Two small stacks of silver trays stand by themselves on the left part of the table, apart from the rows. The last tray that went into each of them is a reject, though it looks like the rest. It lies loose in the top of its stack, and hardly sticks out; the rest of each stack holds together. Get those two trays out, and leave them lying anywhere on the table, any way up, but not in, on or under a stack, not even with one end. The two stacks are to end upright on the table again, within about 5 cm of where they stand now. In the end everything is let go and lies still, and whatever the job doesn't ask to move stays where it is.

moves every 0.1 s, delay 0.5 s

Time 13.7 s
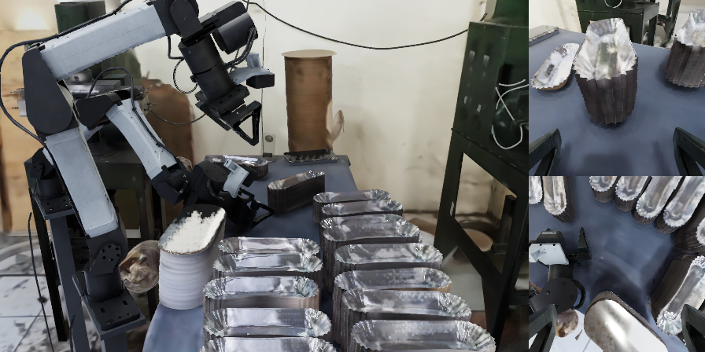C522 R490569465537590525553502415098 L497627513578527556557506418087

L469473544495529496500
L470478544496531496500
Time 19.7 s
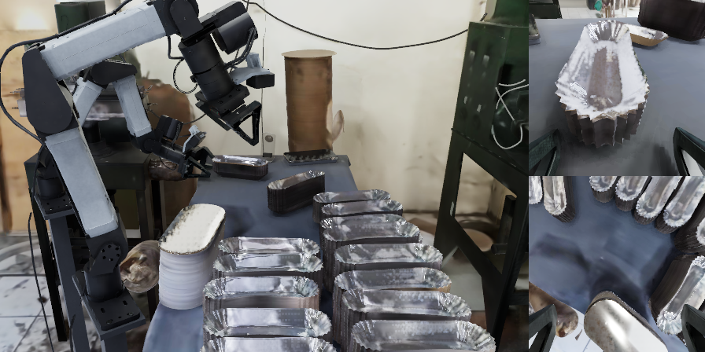C522 R490569465537590525553502415098 L463634586592527473473497404087

L507508502499497500488
L507508501499497500488
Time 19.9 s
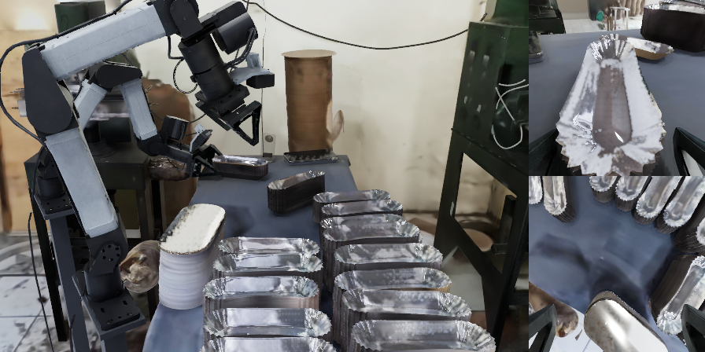C522 R490569465537590525553502415098 L469631586594522474473500404087

L506509501500498500488
L506509500500498500488
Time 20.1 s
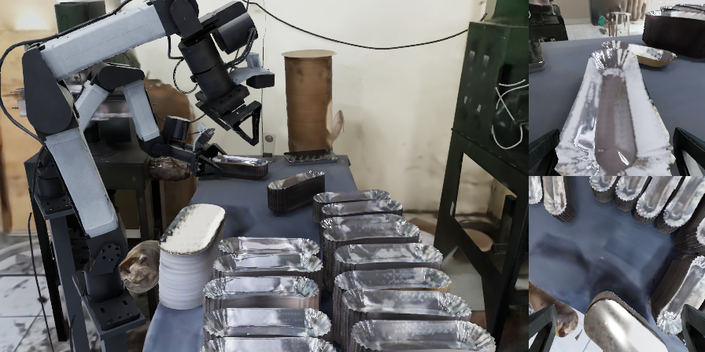C522 R490569465537590525553502415098 L471631585595520475474501403086

L506509500500498501488
L506509500500498501488
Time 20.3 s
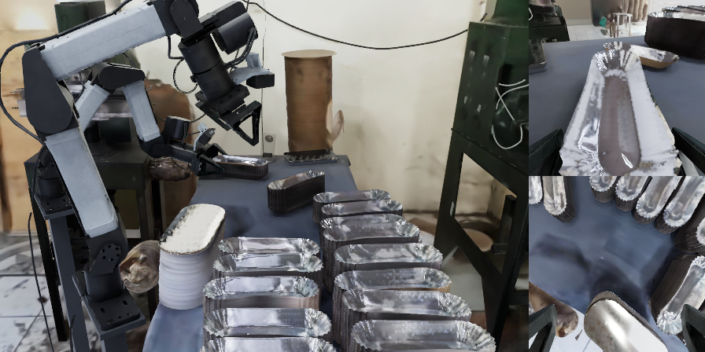C522 R490569465537590525553502415098 L472630586595520475475500403080

L506509500500498501494
L506509500500498501494
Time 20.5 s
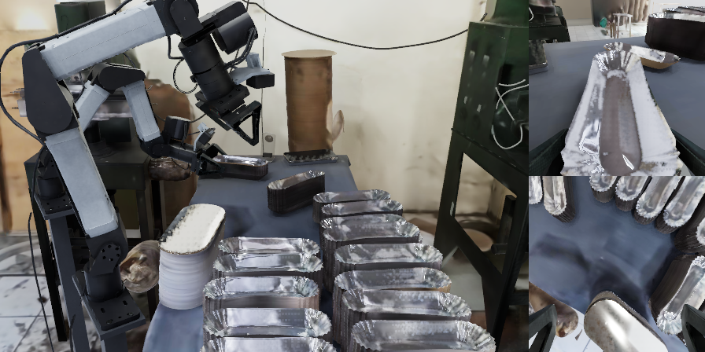C522 R490569465537590525553502415098 L472630586595520475475500403071

L506509500500498501494
L506509500500498501504
